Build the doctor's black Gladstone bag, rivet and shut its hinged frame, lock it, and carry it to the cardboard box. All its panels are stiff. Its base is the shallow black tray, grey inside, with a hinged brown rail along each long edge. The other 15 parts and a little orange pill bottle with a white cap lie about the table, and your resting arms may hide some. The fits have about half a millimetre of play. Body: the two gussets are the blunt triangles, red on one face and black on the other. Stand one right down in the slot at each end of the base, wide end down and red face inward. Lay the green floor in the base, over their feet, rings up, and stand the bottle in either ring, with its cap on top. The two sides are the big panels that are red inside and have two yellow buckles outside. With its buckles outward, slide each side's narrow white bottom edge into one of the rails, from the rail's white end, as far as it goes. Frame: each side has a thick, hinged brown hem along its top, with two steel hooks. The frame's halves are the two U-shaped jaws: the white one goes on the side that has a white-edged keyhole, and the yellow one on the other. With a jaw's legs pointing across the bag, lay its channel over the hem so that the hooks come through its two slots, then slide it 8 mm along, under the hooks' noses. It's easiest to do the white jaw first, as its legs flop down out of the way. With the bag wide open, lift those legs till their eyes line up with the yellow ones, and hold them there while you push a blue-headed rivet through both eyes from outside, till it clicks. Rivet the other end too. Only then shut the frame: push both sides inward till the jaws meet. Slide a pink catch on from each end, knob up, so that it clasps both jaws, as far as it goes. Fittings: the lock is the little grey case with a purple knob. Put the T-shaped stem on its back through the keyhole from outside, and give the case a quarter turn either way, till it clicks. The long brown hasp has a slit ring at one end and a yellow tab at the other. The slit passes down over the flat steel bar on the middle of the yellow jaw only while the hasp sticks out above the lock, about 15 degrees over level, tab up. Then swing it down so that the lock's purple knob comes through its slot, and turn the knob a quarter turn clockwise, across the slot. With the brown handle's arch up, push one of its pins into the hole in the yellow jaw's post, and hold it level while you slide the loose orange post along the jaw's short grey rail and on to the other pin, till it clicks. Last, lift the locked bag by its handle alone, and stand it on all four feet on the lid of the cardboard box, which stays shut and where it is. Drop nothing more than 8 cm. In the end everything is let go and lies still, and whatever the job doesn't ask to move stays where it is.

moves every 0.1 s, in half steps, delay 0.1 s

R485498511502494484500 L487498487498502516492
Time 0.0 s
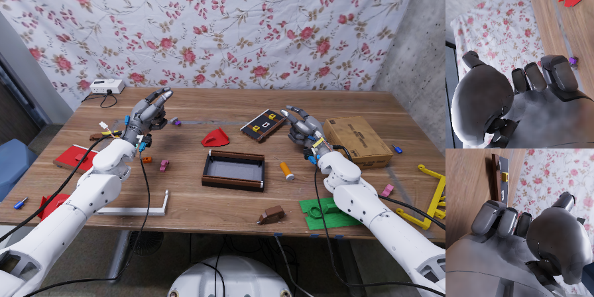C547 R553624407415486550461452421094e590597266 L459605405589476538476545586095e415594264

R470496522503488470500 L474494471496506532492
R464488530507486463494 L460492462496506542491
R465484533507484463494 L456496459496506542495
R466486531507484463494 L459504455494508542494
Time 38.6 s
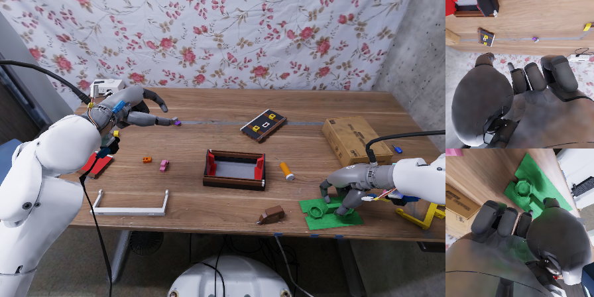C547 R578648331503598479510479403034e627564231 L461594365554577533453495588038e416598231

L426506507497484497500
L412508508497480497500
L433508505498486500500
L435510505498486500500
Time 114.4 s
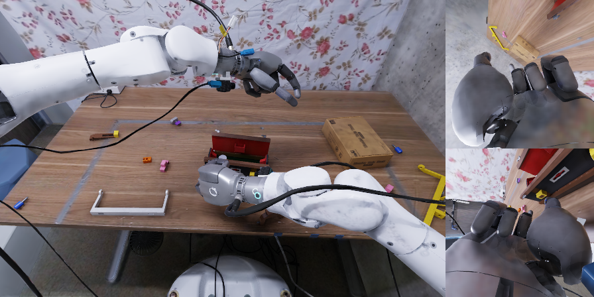C547 R496627341497554584599511496039e602594253 L541578365563563455538525589051e409547307

L441462541514492483500
L434476536516492485496
L424490535514490491500
L418502534512488493500
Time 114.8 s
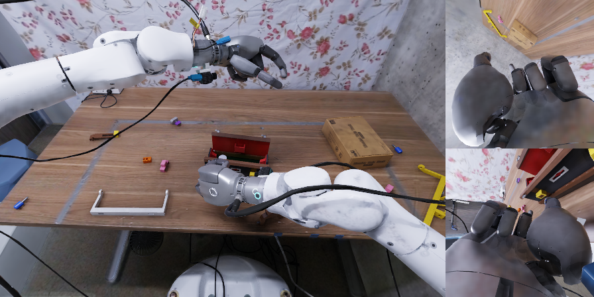C547 R496627341497555584599511496039e602594253 L529572372572560465536511593050e403548301

L445502522507492496500e474512469
L444510517506492499500e474512469
L435514513509492498500
L422520516511488498500
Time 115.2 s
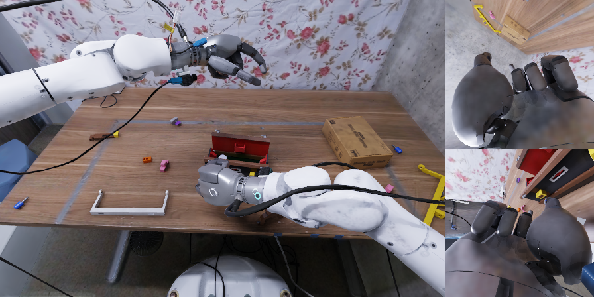C547 R496627341497555584599511496039e602594253 L518573375575560473532504595050e397550295

L441518513506492499500
L445524505503494503500
L438526502505492503500
L425534505507490506500
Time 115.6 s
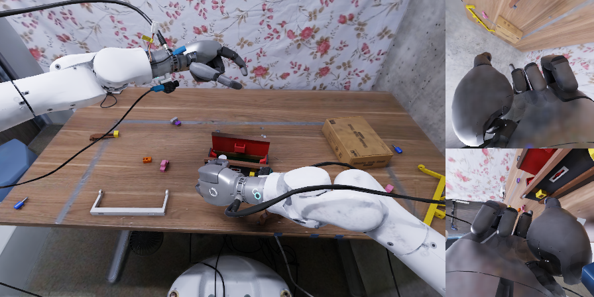C547 R496627341497555584599511496039e602594253 L509576377576561478527500596050e393550289

L446526501503494505500
L447528498503494505500
L439532496505492505500
L427540497504490507500
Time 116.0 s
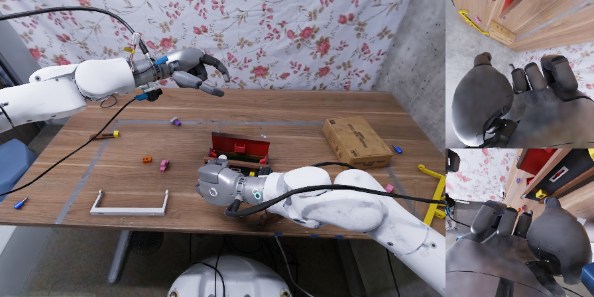C547 R496627341497555584599511496039e602594253 L496582377575565485522497598050e388548283

L448530494503494505500
L451532490501496504500
L443536488502494507500
L431546489502492509500
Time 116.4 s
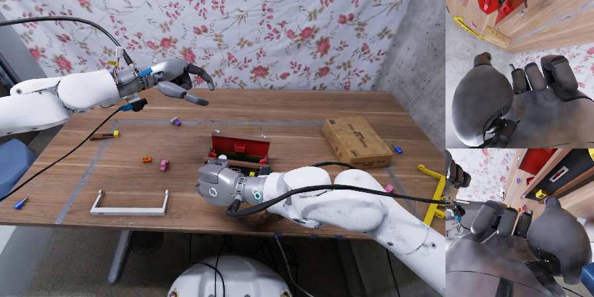C547 R496627341497555584599511496039e602594253 L486588375573567489518495598050e385547277

L449534492501494506500e489502471
L451534488501496506500e491502471
L444538485500494508500
L432548482500492510500
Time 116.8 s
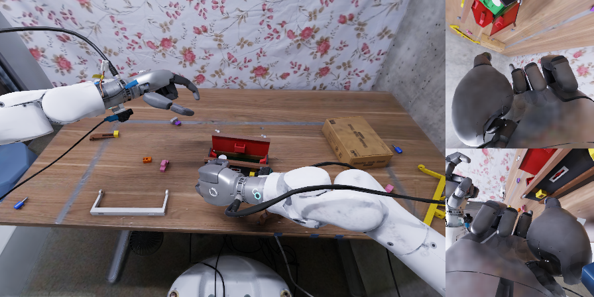C547 R496627341497555584599511496039e602594253 L478593373571570492516495599050e383547272

L452532486501496506500
L455534481500496508495
L447538479500496510495
L437546472500494510500
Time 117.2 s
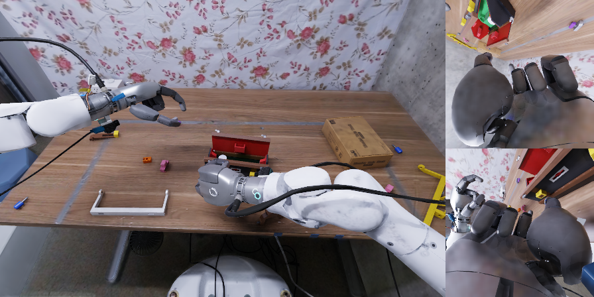C547 R496627341497555584599511496039e602594253 L467601370567574495513496599044e381544267

L455534481501496506500
L453536481498496508500
L448538475498496510500
L437544472499494512500
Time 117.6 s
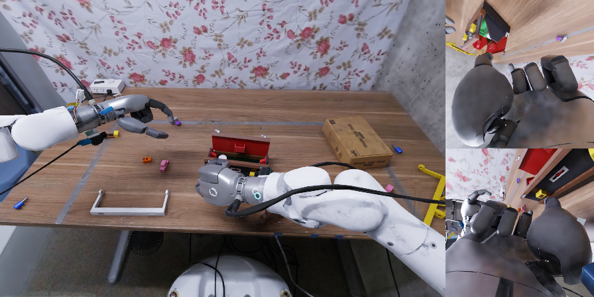C547 R496627341497555584599511496039e602594253 L458607366563578497510496599044e380543262

L455540473498496508500
L454552460494498509500
L448554459493498511500
L442554457495496511500
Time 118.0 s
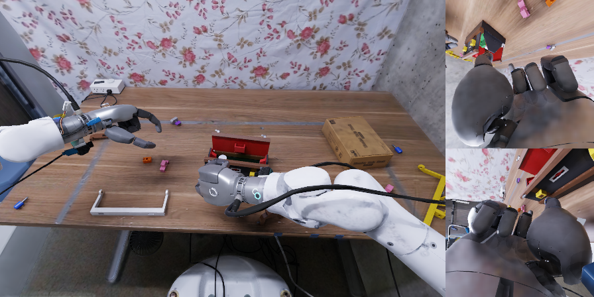C547 R496627341497555584599511496039e602594253 L449613362558581498508496600044e379544256

L459542464494498509500
L461542464494498509500
L454542462496498509500
L444548458495496511500
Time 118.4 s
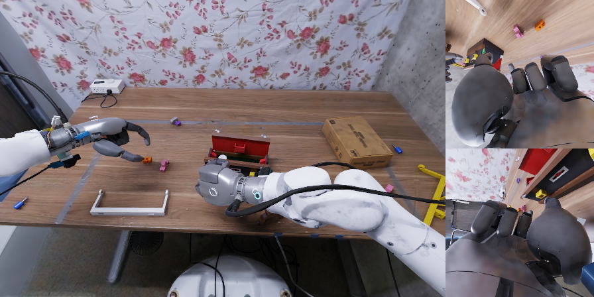C547 R496627341497555584599511496039e602594253 L440620356553585497507499600044e379545251

L461540466496498507500
L464538463496498507500e500506473
L456536461496498509500e500506467
L447540454493496511500
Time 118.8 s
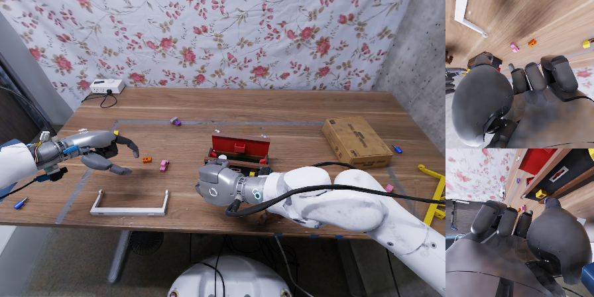C547 R496627341497555584599511496039e602594253 L433626351549587497506500600044e379545246

L464534463494498507500
L466532461494498507500e504532458
L459534457494500509500e507544446
L454530460496496507500
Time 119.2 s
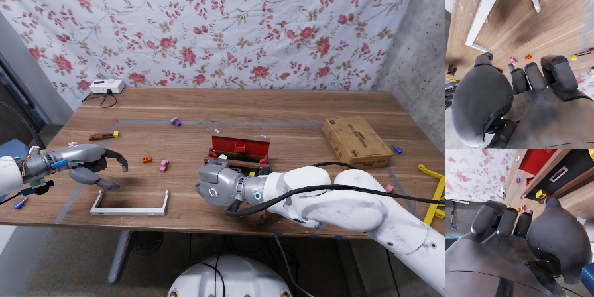C547 R496627341497555584599511496039e602594253 L425633343542590493505505600044e379547240

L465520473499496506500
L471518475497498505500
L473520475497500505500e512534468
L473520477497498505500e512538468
